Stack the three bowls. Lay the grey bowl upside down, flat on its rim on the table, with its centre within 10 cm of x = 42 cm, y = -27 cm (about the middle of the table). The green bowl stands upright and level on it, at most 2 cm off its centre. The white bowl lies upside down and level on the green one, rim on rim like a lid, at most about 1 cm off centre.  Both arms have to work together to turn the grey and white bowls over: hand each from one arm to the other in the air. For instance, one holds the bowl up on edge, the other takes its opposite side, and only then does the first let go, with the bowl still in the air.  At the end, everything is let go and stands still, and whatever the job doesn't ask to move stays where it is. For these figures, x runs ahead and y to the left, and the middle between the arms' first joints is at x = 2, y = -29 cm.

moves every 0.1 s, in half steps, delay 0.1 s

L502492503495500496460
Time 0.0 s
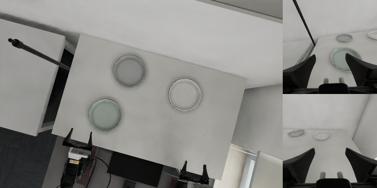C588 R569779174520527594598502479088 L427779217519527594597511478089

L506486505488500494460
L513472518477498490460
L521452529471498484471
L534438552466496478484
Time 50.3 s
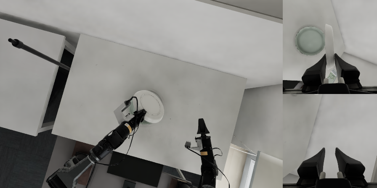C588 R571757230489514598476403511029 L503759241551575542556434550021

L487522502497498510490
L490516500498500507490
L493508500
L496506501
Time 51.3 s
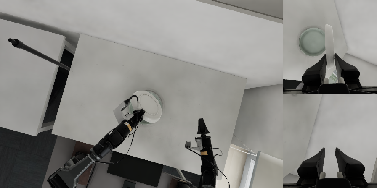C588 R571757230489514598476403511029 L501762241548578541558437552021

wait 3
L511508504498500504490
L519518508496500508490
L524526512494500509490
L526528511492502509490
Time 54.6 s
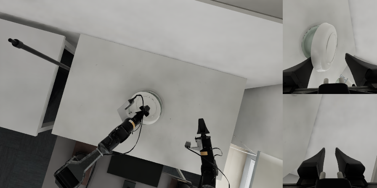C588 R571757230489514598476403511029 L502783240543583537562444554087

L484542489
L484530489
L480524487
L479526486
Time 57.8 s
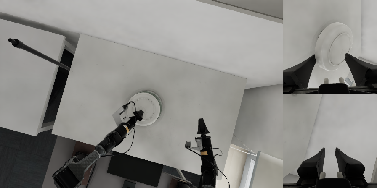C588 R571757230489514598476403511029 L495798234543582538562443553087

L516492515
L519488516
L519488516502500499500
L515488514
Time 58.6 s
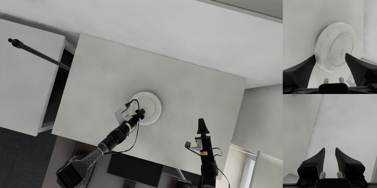C588 R571757230489514598476403511029 L497799236541584536564445554087

L481442484
L480426483
L480422483
L486436488
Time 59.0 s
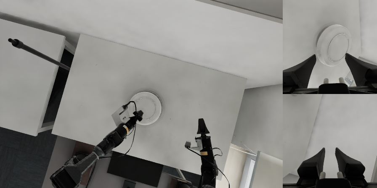C588 R571757230489514598476403511029 L494792234541583537564445554087

L495446494
L500464497
L503476500
L504482502
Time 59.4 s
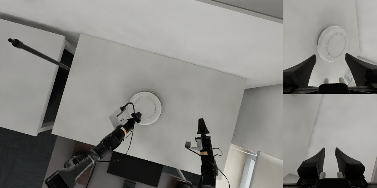C588 R571757230489514598476403511029 L492786232541584537564445554087

L506484501
L506484501
L506484501
L504486502
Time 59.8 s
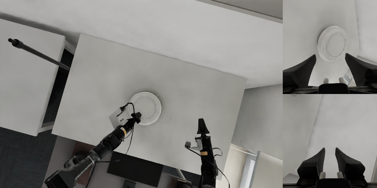C588 R571757230489514598476403511029 L492786232541583537564445554087

L503492500
L501496502
hold
hold
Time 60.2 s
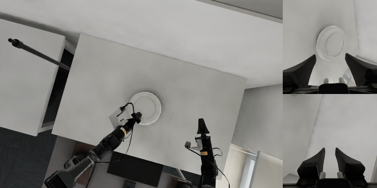C588 R571757230489514598476403511029 L493784232542583538563444554087

hold
hold
hold
hold
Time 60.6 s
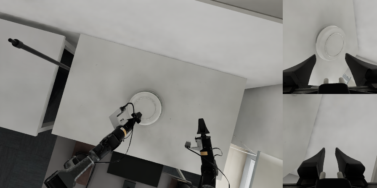C588 R571757230489514598476403511029 L493784232542583538563444553087

hold
hold
hold
hold
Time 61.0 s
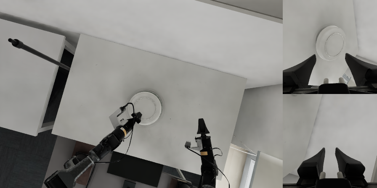C588 R571757230489514598476403511029 L493784232542583537563444553087

hold
hold
hold
hold
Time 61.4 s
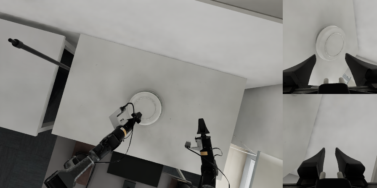C588 R571757230489514598476403511029 L493784232542583537563444553087

done
